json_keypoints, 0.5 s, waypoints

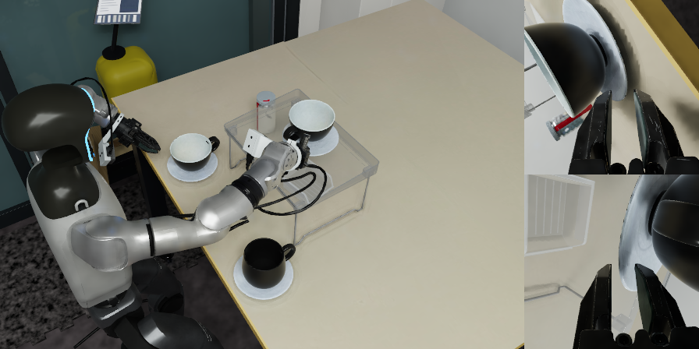R 485 -45 159, 68 40 -62, 53 31 79, 17. L 242 263 40, 57 -58 -58, -28 52 -80, 16. Camera -50 -730 1020, 36 58 -73, 85 -52 1
{"right": {"points": [403.3, -92.3, 233.4, 474.8, -50.5, 144.6, 494.7, -38.9, 173.9]}, "left": {"points": [173.5, 333.0, 109.9, 236.9, 272.5, 25.9, 246.9, 253.6, 54.9]}}

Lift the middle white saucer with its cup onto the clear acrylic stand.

{"right": {"points": [360.9, -116.3, 257.8, 431.8, -74.5, 168.4, 451.9, -62.2, 198.1]}, "left": {"points": [172.9, 333.1, 109.5, 236.0, 272.5, 25.6, 246.1, 253.8, 54.2]}}
